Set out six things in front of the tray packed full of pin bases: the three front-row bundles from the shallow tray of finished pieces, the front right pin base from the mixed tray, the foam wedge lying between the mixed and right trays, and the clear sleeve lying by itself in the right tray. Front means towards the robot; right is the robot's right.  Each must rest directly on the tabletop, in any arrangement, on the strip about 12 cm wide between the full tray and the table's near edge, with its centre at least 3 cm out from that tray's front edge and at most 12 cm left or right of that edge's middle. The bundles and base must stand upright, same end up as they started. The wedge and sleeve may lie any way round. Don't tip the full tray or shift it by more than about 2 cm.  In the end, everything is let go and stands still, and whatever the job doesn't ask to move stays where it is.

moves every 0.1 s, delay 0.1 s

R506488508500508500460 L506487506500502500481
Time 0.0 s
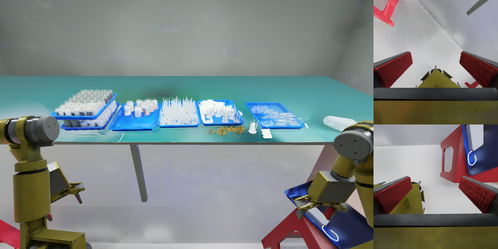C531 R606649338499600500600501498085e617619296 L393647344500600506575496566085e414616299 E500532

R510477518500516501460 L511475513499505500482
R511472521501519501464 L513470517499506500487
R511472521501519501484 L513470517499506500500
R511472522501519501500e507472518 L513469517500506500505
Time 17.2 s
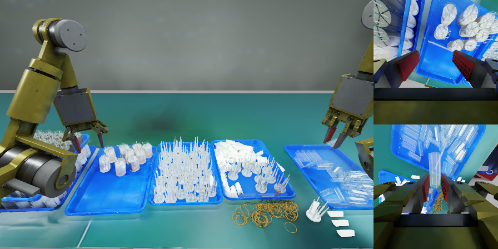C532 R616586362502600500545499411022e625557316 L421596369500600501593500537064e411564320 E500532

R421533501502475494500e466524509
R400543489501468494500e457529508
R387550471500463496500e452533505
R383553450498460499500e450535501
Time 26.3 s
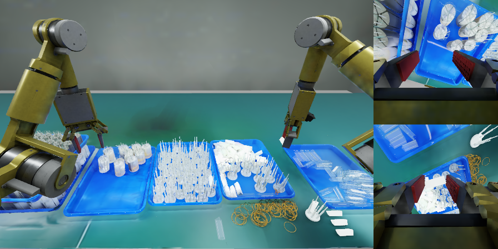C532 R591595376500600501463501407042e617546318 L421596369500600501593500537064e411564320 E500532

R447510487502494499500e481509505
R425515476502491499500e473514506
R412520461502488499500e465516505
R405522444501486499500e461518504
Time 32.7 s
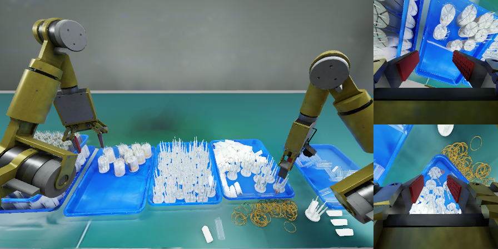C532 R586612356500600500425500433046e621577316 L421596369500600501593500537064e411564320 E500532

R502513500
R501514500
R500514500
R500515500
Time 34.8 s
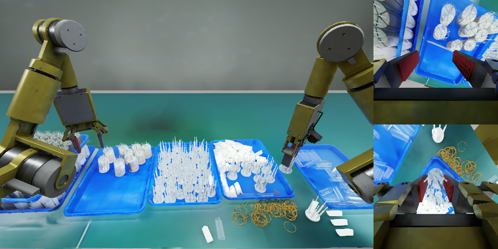C532 R584595355500600501425500434032e621562318 L421596369500600501593500537064e411564320 E500532

hold
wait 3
R488501499500498500500e494498501
R455503496500491501500e477494504
R416506487500482501500e456488506
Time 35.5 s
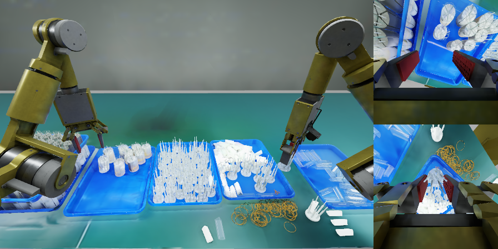C532 R577597355499600500428500431032e615559319 L421596369500600501593500537064e411564320 E500532

R388510472500476500500e439483505
R378513455500473500500e430480500
R385516442500474499500e430480493
R402517438501477498500e435481488
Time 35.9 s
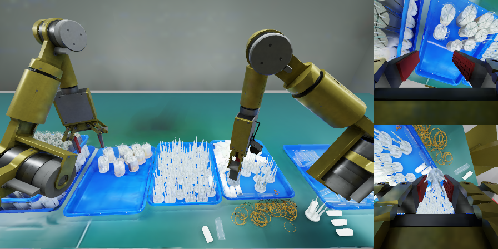C532 R528602338499600500458499409032e592553319 L421596369500600501593500537064e411564320 E500532

R427515445501482498500e448485486
R458510463500489499500e469491490
R485504485500496500500e489497496
R497501497
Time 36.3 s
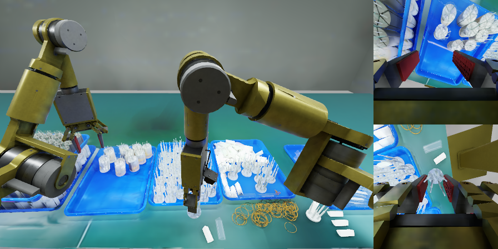C532 R507606323500600500474500403032e575548315 L421596369500600501593500538064e411564320 E500532

R500500500
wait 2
R500506501
R500512502
R500514502500501500500
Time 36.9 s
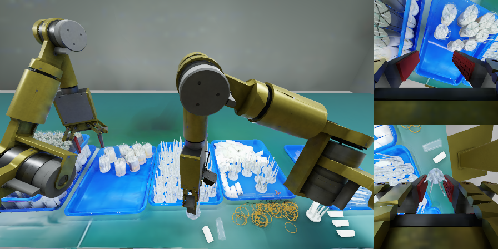C532 R507608323500600500474500403032e575549315 L421596369500600501593500537064e411564320 E500532

R501514502e497518501
R501514503e496520501
R499509500
R500509499
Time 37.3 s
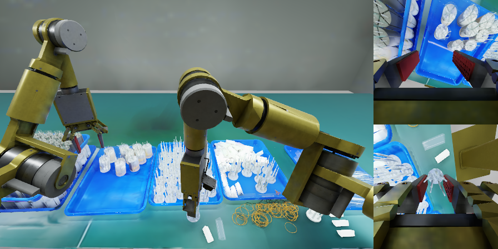C532 R507614324500600500473500404032e576555316 L421596369500600501593500537064e411564320 E500532

R500512500
R500514500
R500515500e496519499
R501515500e496522498
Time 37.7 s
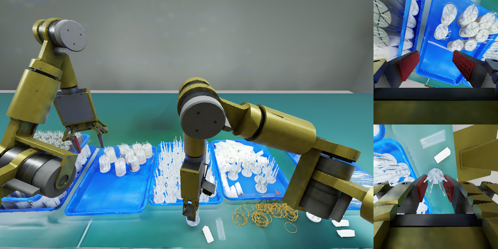C532 R508619325501600501473501404032e576559316 L421596369500600501593500537064e411564320 E500532

R499515498
R500513499
R500507500500501499517
R500502500500501499517e497504499
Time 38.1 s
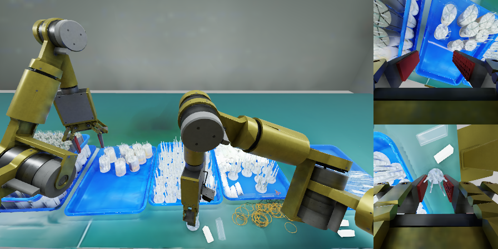C532 R508624324501600500473501404034e575565316 L421596369500600501593500537064e411564320 E500532

R500500500500500500514
hold
hold
hold
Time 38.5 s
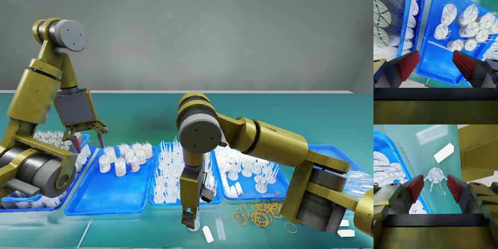C532 R507624324501600501472501404047e574564316 L421596369500600501593500537064e411564320 E500532

hold
R500484500
R500468500
R502462501500499500537
R504462501500499500537
R502478501501499501528
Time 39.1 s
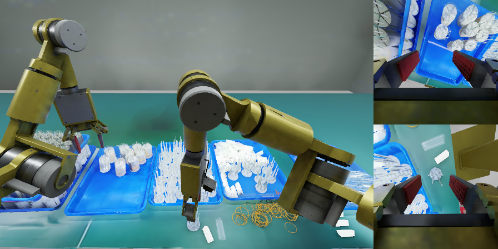C532 R508609324500600501473501404079e573558315 L421596369500600501593500537064e411564320 E500532

R500494500501499501509
hold
hold
hold
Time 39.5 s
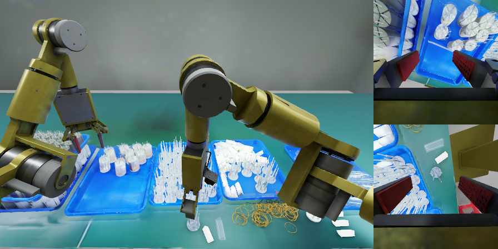C532 R509608324500600501473501404084e576556316 L421596369500600501593500537064e411564320 E500532

R507499501499501500500e505501502
R527494504497501500500e519506507
R551489508496501501500e537511511
R571486512497502501500e553515512
R585485513499503501500e561517510
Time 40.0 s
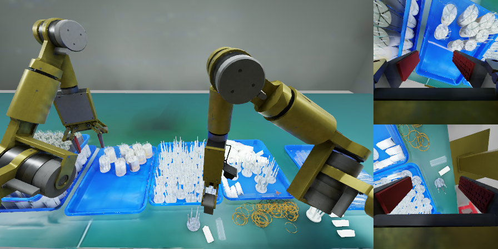C532 R528604327500600497472497404084e588559318 L421596369500600501593500537064e411564320 E500532

R590485512501504501500e564517505
R585488510503504500500e559514500
R570491507503504499500e547510497
R544495504502503499500e529506497
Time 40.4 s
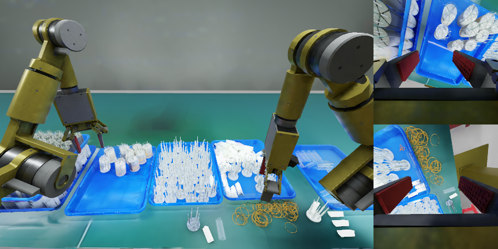C532 R563599330500600499468499405084e609565320 L421596369500600501593500537064e411564320 E500532

R517498501e512503498
R504500500
hold
hold
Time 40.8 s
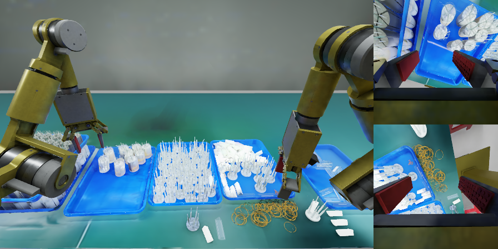C532 R567598331500600500467500406084e614566319 L421596369500600501593500537064e410564320 E500532

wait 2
L500502503500502500500e498500500
L500506509501509500500e494500501
L499513516501516501500e488501501
L499519520501521501500e484500502
L497523521501523501500e481501501
